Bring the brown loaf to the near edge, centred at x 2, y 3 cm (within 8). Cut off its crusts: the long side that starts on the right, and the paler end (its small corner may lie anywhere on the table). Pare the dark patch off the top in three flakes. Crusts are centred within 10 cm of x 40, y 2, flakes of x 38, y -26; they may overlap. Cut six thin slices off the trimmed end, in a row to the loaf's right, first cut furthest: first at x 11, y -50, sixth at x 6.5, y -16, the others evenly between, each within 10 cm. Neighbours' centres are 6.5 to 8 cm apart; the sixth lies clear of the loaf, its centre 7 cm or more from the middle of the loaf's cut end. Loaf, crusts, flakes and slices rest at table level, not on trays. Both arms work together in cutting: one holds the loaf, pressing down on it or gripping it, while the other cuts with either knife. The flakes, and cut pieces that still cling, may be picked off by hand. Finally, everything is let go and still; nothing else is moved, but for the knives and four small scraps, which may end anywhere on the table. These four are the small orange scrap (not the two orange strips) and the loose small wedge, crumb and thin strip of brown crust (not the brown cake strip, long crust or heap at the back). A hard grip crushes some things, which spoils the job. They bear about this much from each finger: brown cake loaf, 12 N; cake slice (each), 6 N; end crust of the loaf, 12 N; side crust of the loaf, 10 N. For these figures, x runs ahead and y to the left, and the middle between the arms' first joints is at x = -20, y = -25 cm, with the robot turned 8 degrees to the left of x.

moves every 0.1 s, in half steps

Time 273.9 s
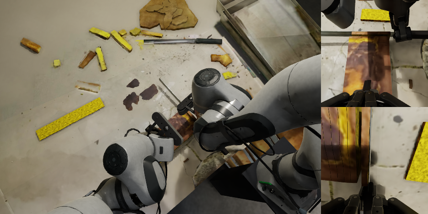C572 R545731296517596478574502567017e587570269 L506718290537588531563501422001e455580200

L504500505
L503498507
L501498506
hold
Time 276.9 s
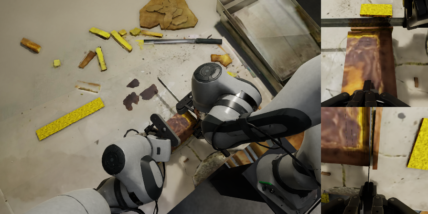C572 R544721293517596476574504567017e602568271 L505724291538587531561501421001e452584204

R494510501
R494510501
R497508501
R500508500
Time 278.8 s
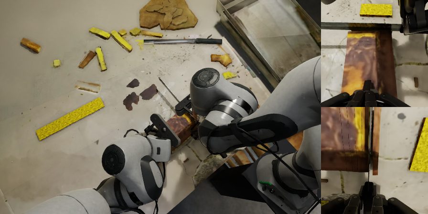C572 R543725293517596478576501565017e596568270 L505724291538587531561501421001e452584204

R503518502
R503520502
R503520502
R502518504
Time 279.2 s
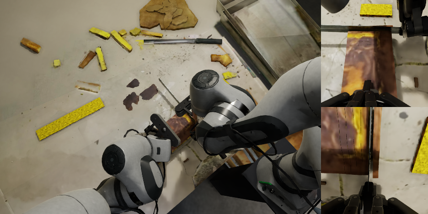C572 R543727292517596478576502565017e592569270 L505724291538587531561501421001e452584204

R504518505497494501490
R504520505497494501490
R501516506
R500518507
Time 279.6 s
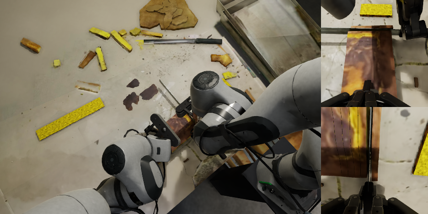C572 R544730292517596477576502565017e589569269 L505724291538587531561501421001e452584204

R498518506
R497514508
R497516508498494499490
R496518507498494499490
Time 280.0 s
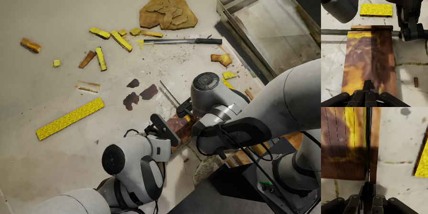C572 R544732292517596476577503564017e585570268 L505724291538587531561501421001e452584204

R493516507498494499490
R494512508501494498490
R494508508501494498490
R494504508491494511490
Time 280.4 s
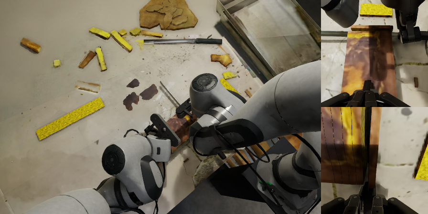C572 R544734292517596476576502564017e582571268 L505724291538587531561501421001e452584204

R496502507480494523490
R498502511473494533490
R504502515470494538490
R505500511469494539490
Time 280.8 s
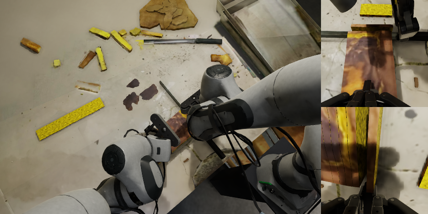C572 R544734293505594467575518564017e581571269 L505724291538587531561501421001e452584204

R506498506469494539490
R499496504477494528490
R494496506486494517490
R491498503492496509490
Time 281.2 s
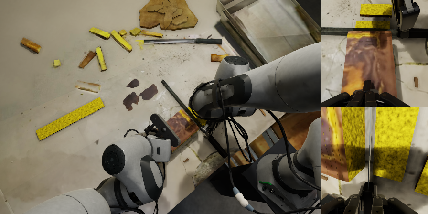C572 R546734294491590456571537561017e581572272 L505724291538587531561501421001e452584204

R488498499494496506490
R489498498495494504490
R492498502497494505490
R495500504498496503490
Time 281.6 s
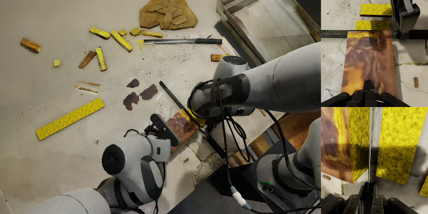C572 R544734293491589455569538561017e580572272 L505724291538587531561501421001e452584204

R497500505
hold
hold
hold
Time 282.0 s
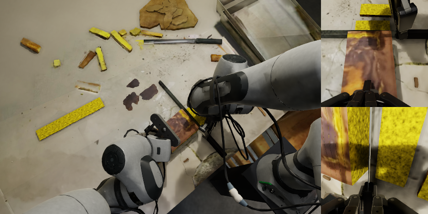C572 R544734294490588454568539562017e579573273 L505724291538587531561501421001e451584204

hold
hold
R499496497509502489490 L499484497
R498494499518502481490 L496466495
R497490498529500471490 L487466487500498500500
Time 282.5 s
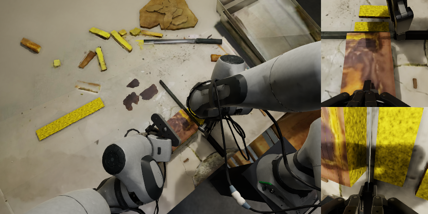C572 R545735295495590457571533562017e579572272 L506723291540587531561500421001e451584204

R494484491534500467490 L473470479500494500500
R489480488537500470490 L457480471499492502500
R489478481536500471490 L451488465498492503500
R480476472527498482490 L452490463498492506500
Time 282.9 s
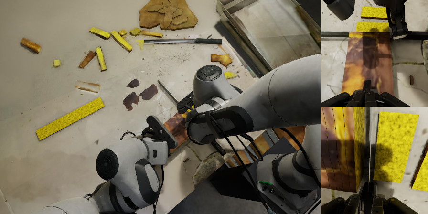C572 R544734295515595473574507567017e580572269 L503721288540586532563499423001e448583199

R469476467517498492490 L454490464498494506500
R462478467511496502490 L455490467500494507500
R460480473507494504490 L457490471500496507500
R459480475504492505490 L457490474502496508500
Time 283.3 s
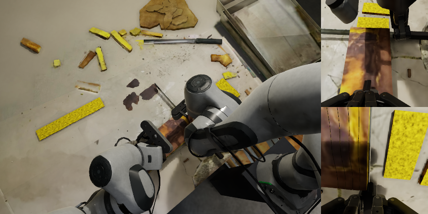C572 R541734292518596478573502568017e580571267 L500721285540586532565498424001e446583196

R464480478504494505490 L466490479502496508500
R466480479504494505490 L469490482502496508500
R468482479503496502490 L470492484502498508500
R467482478503496502490 L470492484502498508500
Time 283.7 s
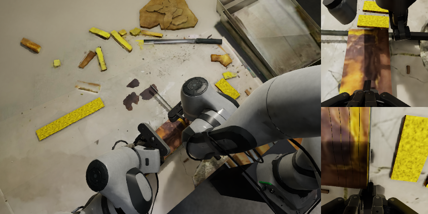C572 R538733291518596479572502570017e580571266 L498721283540586532566497425001e445583194

R467482478503496502490 L467492485502496508500
R467482478503496502490 L467492485502496508500
R470484480 L468492486502496508500
R475484483 L472492488502498508500
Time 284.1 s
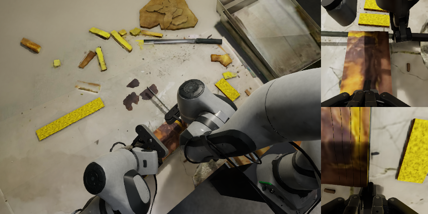C572 R535732289518596479571502571017e579571266 L496721282540586533567497425001e444582192

R480486487 L473492489502498508500
R483486489 L477492492502498508500
R483488489 L477492492502498508500
R486488488 L478492493502500508500
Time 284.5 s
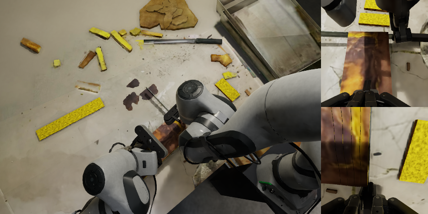C572 R534732289518596479571502571017e579571265 L496721282540586533567497425001e444582192

R488488489 L478492493502498508500
R491488492 L478496493501498510500
R495490497 L481498492499500509500
R500490500 L487500494500500507500
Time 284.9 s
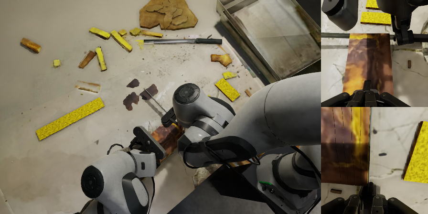C572 R533732288518596481570501571017e579571265 L494720281538586534567499426001e445581190

R502492501 L492500497
R503494499
R506496499
R507500497 L503500502
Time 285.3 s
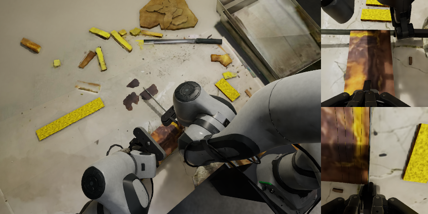C572 R532730288517597481570502571017e581571265 L493720280536587534567501425001e447580190

R507502497 L505498503
R507504497 L505498503
R507504497 L505500503
R506504499 L505500503
